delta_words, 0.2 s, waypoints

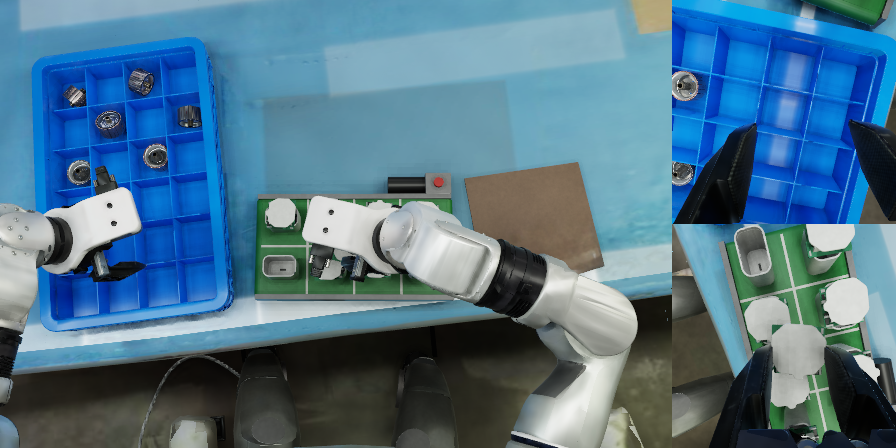R -7 741 117, -40 91 9, 24 1 97, 33. L -266 731 125, 39 91 14, 34 0 -94, 60. Camera 859, -3 98 19, 100 3 0

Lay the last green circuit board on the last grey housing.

R left 40 down 5 near 14 ccw 12 close 10 L right 0 tipaway 0 open 1
